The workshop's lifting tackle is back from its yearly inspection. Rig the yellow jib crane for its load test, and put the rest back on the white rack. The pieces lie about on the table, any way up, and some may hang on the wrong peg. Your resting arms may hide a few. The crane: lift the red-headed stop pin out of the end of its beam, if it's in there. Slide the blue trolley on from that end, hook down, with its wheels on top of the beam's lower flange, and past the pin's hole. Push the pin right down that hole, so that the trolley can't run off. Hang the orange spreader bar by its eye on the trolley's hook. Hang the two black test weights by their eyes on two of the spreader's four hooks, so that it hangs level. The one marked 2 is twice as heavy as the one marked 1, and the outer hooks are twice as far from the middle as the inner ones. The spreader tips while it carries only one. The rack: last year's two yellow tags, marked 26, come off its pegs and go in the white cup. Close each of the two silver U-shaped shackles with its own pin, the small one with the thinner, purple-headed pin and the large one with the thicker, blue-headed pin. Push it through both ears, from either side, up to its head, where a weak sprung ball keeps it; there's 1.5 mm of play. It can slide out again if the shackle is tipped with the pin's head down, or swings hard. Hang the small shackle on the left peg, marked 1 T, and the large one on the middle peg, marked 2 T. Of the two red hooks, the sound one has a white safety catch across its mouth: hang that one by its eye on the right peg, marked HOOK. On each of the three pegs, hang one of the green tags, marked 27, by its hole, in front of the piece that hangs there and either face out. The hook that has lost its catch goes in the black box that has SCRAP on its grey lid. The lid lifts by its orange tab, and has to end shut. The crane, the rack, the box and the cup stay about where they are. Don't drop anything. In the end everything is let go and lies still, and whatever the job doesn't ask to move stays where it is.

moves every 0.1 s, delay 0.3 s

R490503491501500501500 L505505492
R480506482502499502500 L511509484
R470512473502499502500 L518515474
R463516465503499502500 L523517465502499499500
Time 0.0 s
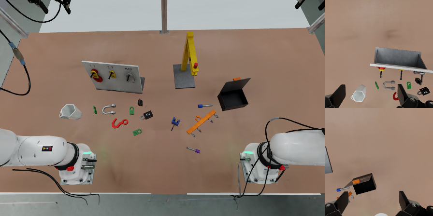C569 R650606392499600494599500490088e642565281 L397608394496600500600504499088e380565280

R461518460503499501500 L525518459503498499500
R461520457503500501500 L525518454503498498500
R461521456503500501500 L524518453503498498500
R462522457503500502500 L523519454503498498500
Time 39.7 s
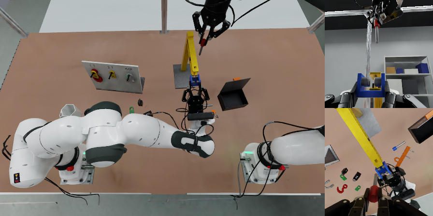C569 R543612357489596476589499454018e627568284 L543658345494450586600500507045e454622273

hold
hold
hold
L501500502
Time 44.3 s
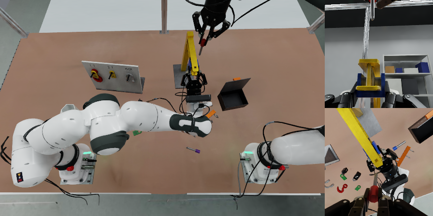C569 R543612357488596476589499455018e627568284 L543658368495450586600500506045e453624282

L501499503
L501499502
L501499502
hold
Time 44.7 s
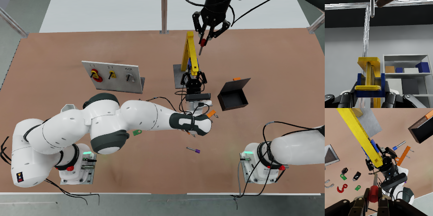C569 R543612357488596476589499455018e627568284 L543658369495450586600500506045e453624282

hold
hold
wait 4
L501499498
L501499498501500500514
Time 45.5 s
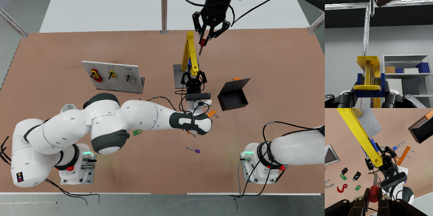C569 R543612357488596476589499455018e627568284 L543658370495449586600500506045e453625283

L501499498501500501514
L501499498501500501514
L500500498501500500511
L499503497
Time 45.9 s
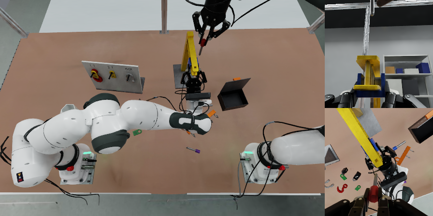C569 R543612357488596476589499455018e627568284 L543658370495449586600500506046e453625283

L499506497
L499507497
L498507497
L498507497
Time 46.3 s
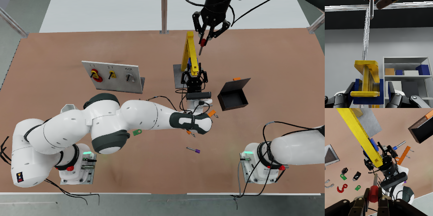C569 R543612357488596476589499455018e627568284 L543656370495448585600499505059e453625283

L498507497
L498507497
L498509493
L498511490
L498513485
L497513482
L496513482
L495512484
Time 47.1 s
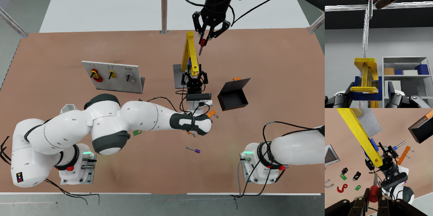C569 R543612357488596476589499455018e627568284 L544658368496448585600500504059e454626282

L494510489
L494510491498498499500
L493510492497498499500
L493510491497498499500
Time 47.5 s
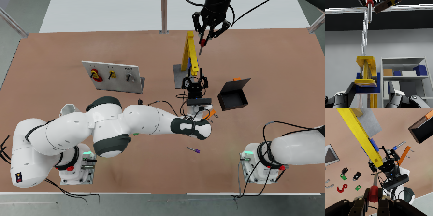C569 R543612357488596476589499455018e627568284 L545661364497446584600501504059e454628280

L492510491497498499500
L491509491497497499500
L490508494498497499500
L490507496497497499500
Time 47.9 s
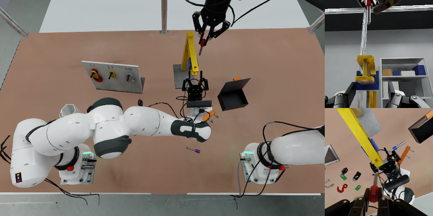C569 R543612357488596476589499455018e627568284 L546662362498447584600502503059e455628279

L490507498497497499500
L490506499497497499500
L490506499497497499500
L490506499497497499500
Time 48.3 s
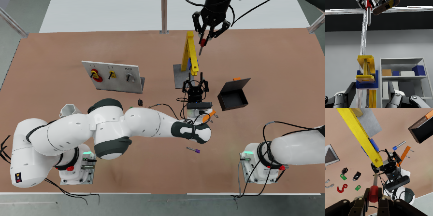C569 R543612357488596476589499455018e627568284 L546663360498446584600502503059e455629279

L490506499497497499500
L491506499497497499500
L493504499
L495502500
L496502501
L497501501
L497501501
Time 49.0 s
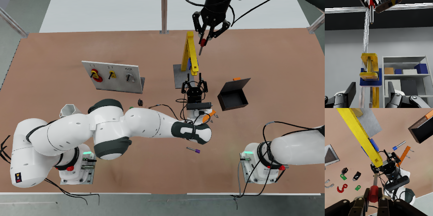C569 R543612357488596476589499455018e627568284 L544664360496448585600501505059e455629278

L497501501
L497501501
L497501501
L497501501
L498501500
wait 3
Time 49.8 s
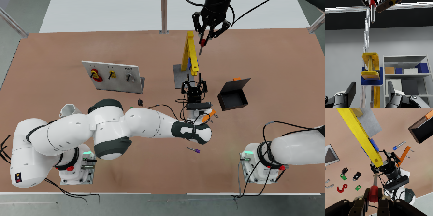C569 R543612357488596476589499455018e627568284 L544664360495448585600501506059e455629278

hold
L497501490
L496502480
L496502466
L496501456500500500500
L497499451
L497494450
L496490452500500501500
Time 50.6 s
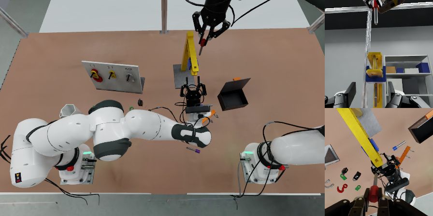C569 R543612357488596476589499455018e627568284 L542666353494449586600500507059e455629276

L495488455
L494481458500499501500
L494476459
L494473462
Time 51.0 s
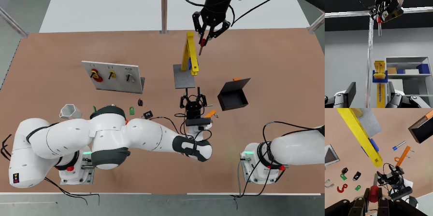C569 R543612357488596476589499455018e627568284 L541666337493448585600499508059e456627270

L490466470
L485459479499500503500
L482457487499500503500
R498502498501498501490 L475459502499500504500
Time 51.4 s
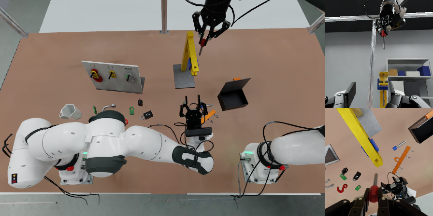C569 R543612357488596476589499455018e627568284 L539662326492448585600498508059e456623265

R496504496502497501490 L469464514499501504500
R496505494502495502490 L466470522499502504500
R498511495501492501490 L462480530499503503500
R502515497501489501490 L461488533499503502500
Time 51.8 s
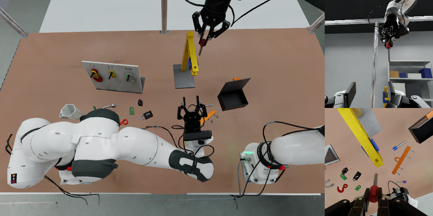C569 R542612357488596476590500455018e627568284 L533650322491448585600498509059e451612264

R503518499501488500490 L462494534498504502500
R504523502501486499490 L464498532498504502500
R504526504501484499490 L468500529498504502500
R504521505501487499490 L477500521497503502500
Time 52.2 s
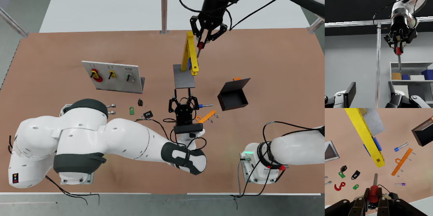C569 R541615356489596476593501462018e626567284 L523645329491447584600499509059e446602268

R503520506501488498490 L483500517497503501500
R502519507501488498490 L486500515497503501500
R501517507501489498490 L489500513498502501500
R500516507501490499490 L492500512498502501500
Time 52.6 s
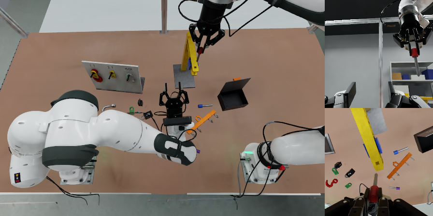C569 R542621356492596475597502475018e626567284 L514646337493447584600500508059e442597271

R499515505501493499490 L495499510498502501500
R498514504502495499490 L499498508497502500500
R498513503502497498490 L501497506497502500500
R499510502502497498490 L502497506497502500500
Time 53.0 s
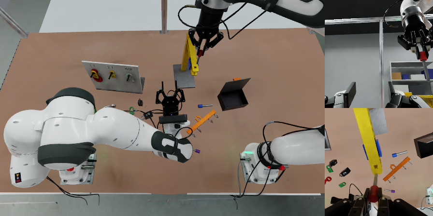C569 R543626356495596474599501485018e626568285 L510647339494446584600500507059e441595272

R500509502502498498490 L501497505
R500509502502498499490 L501498505
R500508502502498499490 L501498505
R501507501502498498490 L501498505
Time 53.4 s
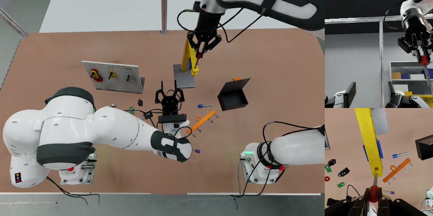C569 R543629356495596474599501486018e626568285 L510647339495447584600500506059e440594272

R501505501 L501498505
R501503501 L502497505
R501501502 L501497505
R501501502 L500497504e497497504
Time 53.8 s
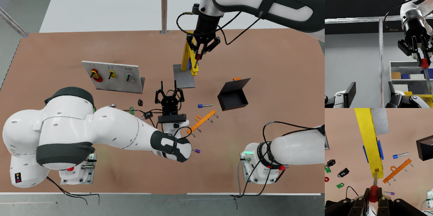C569 R542632356495596474599501486018e626568285 L510647339495447585600500506059e440594272

R501500502 L500498503
R501500502 L500500502
R501500502
R501500502 L502499500
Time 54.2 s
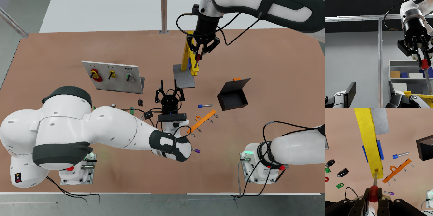C569 R542632356495596473599501486018e626568285 L510646340495448585600500505059e439593272

R501500502 L503499500
L503499500
L502499501
L502498501
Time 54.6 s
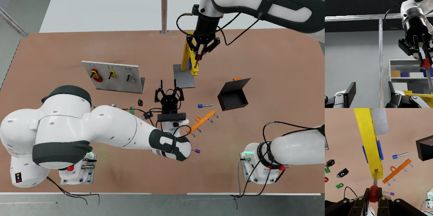C569 R543632356496597474599501487018e626568285 L509647340495449586600500506059e439593273

L502498501
L503498500
L503499500
L503499500
